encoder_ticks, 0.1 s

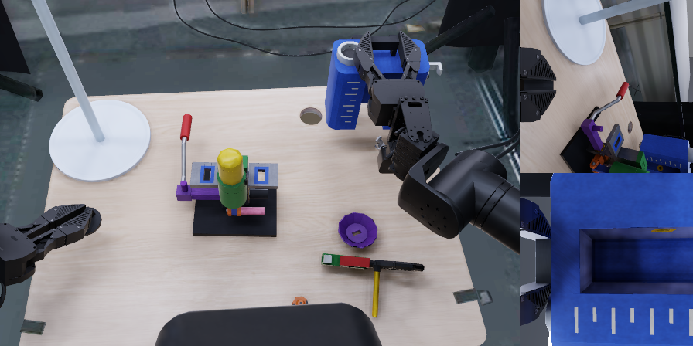R joints -49 -54 63 -96 113 4 46, 703 -258 249, 100 -6 -2, 6 100 0, 52. L joints 23 54 14 -114 41 23 -29, 463 290 92, 68 -56 -48, -63 -78 0, 12. Camera 19 0 906, 54 -3 -84, -5 -100 0
1487,1438,2761,952,3336,2095,2568,52,2304,2662,2205,747,2510,2304,1713,12

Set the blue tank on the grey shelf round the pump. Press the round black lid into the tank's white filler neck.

1452,1441,2754,860,3324,2040,2650,11,2267,2640,2140,763,2489,2215,1649,0
